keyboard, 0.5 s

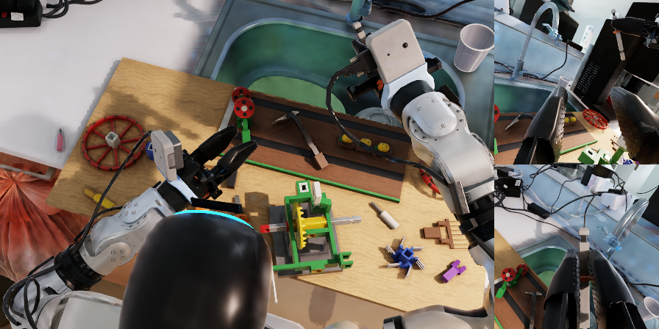R 151 531 460, -33 20 92, 87 -31 38, 9. L -13 648 387, 75 -24 61, 48 -44 -76, 40. Camera 860, 0 88 47, 100 0 0

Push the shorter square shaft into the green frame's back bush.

R> a60 f46 s3 k6 e8 j32 x9
